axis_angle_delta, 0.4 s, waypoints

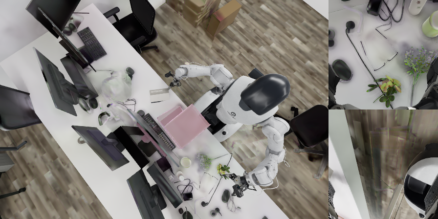R 165 -549 -26, 42 -1 -91, -91 -1 -42, 120. L 460 346 333, 77 -21 -60, -28 -96 -1, 120. Camera 621 -140 1532, -15 -17 -97, -76 65 0

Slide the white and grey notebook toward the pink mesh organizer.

right position: 0.0 0.0 0.7; rotation: 0.70 0.48 -0.54 0.6
